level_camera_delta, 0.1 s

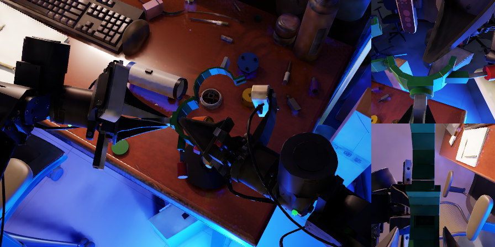R -7 513 271, -78 15 61, 28 95 13, 40. L -55 525 292, 97 24 -8, -12 15 -98, 10. Camera 879, -3 88 48, 100 3 0

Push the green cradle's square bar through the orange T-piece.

R491504507500500500501 L501502502500500501490
